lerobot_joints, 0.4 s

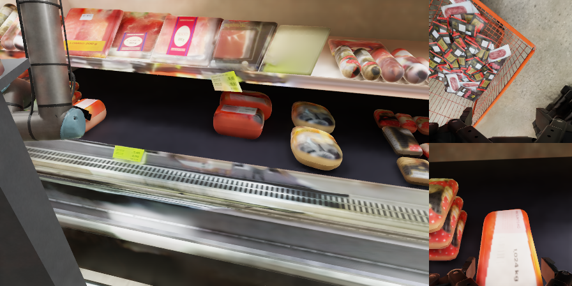R joints -1 3 109 -247 -108 197, 41 -785 49, -32 -67 -67, -90 43 0, 88. L joints 72 -126 111 -102 -81 -16, 379 312 796, 47 1 -88, 0 100 2, 87. Camera -295 124 508, -12 -82 -55, -99 14 0
{"right_j1.pos": -1.1, "right_j2.pos": 2.6, "right_j3.pos": 108.7, "right_j4.pos": -247.0, "right_j5.pos": -107.6, "right_j6.pos": 197.1, "right_grip.pos": 100, "left_j1.pos": 71.9, "left_j2.pos": -125.6, "left_j3.pos": 110.8, "left_j4.pos": -102.1, "left_j5.pos": -80.7, "left_j6.pos": -15.6, "left_grip.pos": 99}

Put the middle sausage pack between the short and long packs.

{"right_j1.pos": -1.2, "right_j2.pos": 2.7, "right_j3.pos": 108.5, "right_j4.pos": -246.7, "right_j5.pos": -107.5, "right_j6.pos": 197.0, "right_grip.pos": 38, "left_j1.pos": 71.9, "left_j2.pos": -125.6, "left_j3.pos": 110.8, "left_j4.pos": -102.1, "left_j5.pos": -80.7, "left_j6.pos": -15.6, "left_grip.pos": 99}
